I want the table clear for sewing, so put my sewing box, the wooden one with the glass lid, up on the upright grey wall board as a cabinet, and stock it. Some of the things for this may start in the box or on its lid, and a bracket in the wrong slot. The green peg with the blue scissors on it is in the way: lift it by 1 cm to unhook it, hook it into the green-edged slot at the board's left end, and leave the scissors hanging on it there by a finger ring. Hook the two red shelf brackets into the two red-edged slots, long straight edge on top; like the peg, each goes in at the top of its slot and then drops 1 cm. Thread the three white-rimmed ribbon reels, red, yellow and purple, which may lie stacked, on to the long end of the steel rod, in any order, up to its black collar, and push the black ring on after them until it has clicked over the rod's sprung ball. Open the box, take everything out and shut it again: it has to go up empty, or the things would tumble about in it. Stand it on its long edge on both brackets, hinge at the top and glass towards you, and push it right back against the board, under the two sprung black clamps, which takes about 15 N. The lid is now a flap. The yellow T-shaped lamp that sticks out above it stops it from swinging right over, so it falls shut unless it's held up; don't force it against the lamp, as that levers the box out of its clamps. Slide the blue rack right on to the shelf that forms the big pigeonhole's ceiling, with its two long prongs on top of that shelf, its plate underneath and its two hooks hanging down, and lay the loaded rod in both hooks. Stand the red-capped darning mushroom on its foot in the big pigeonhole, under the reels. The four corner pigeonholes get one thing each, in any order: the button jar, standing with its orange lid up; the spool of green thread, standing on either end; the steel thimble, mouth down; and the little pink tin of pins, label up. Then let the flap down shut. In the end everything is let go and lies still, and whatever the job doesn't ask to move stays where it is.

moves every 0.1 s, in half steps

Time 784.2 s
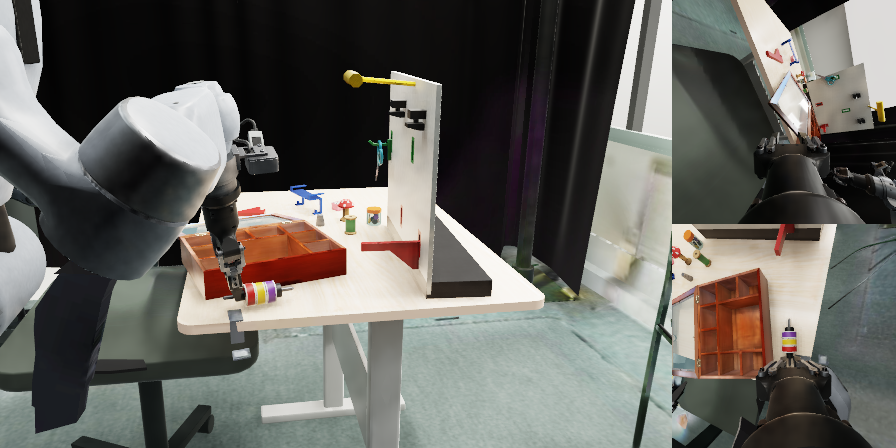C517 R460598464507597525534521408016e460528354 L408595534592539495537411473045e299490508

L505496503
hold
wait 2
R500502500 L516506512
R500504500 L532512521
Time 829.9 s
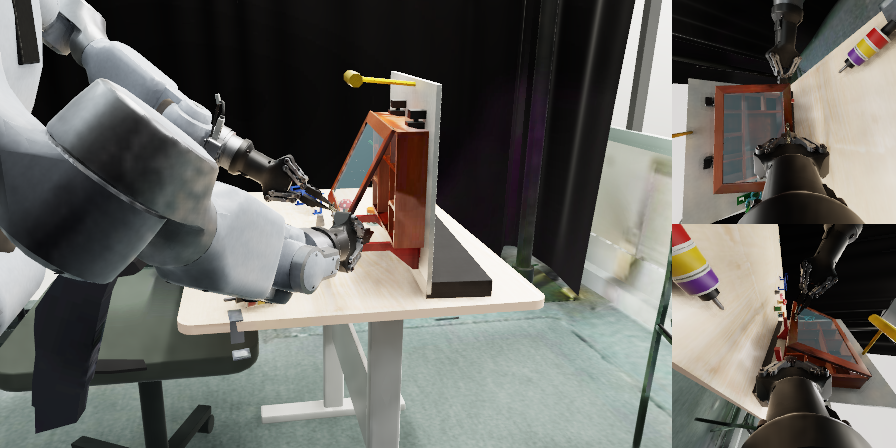C517 R514577484546513588507401512000e460523341 L497574507587548489452588498007e363493554

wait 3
L500498500500500500520
L500498500500500500520
L500500500500498500516
hold
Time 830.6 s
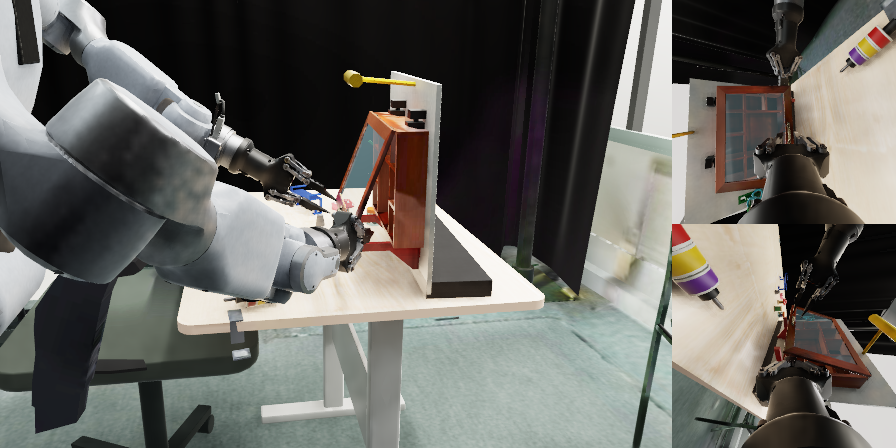C517 R514577484546513588507401512000e460523341 L497574508588547490452588498026e363492554

hold
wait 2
L477492503
L458480508
L445468531
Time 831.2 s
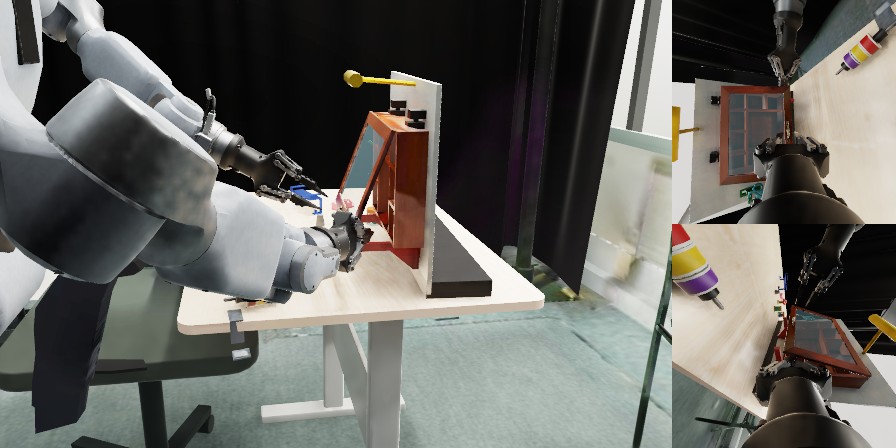C517 R514577484546513588507401512000e460523341 L492571509588547490452588496026e363483555

L442464550
L440468565500500500500
L440476569497498501500
L454496577485486498500
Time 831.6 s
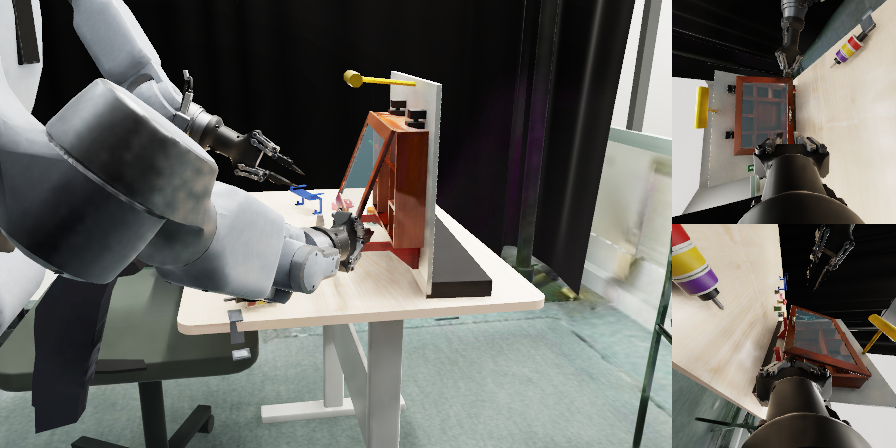C517 R514577484546513588507401512000e460523341 L481564522589545490454589491026e367459555

L469512582472476493500
R489496499 L482528584462466490500
R476490498 L492534587456462489500
R464484498 L495536585453462485500
